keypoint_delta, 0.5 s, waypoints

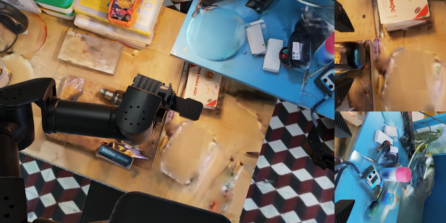R 394 874 129, -1 56 83, 100 -3 4, 108. L -28 1085 193, -2 100 5, -36 4 -93, 85. Camera 1169, 0 98 18, 100 0 0

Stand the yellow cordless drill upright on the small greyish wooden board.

L499536502503500502499501494
